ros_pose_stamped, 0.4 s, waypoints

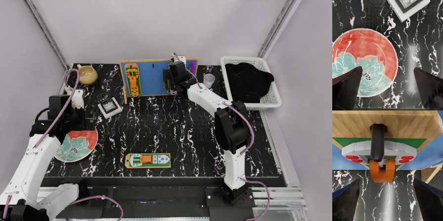R 516 -91 139, 81 6 -59, 10 -99 2, 83. L 272 312 170, 67 3 -74, 0 -100 -5, 84. Camera -124 -21 889, 54 -2 -84, 0 -100 2
right_pose: {position: {x: 0.5164, y: -0.0913, z: 0.1387}, orientation: {x: -0.890, y: -0.049, z: -0.453, w: 0.011}}
right_gripper: {position: 0.0835}
left_pose: {position: {x: 0.2716, y: 0.3120, z: 0.1696}, orientation: {x: -0.933, y: 0.011, z: -0.358, w: 0.021}}
left_gripper: {position: 0.0836}

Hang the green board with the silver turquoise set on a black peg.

right_pose: {position: {x: 0.4179, y: -0.0150, z: 0.1328}, orientation: {x: -0.906, y: -0.240, z: -0.350, w: 0.012}}
right_gripper: {position: 0.0838}
left_pose: {position: {x: 0.2336, y: 0.3687, z: 0.1703}, orientation: {x: -0.933, y: -0.130, z: -0.332, w: 0.049}}
left_gripper: {position: 0.0840}
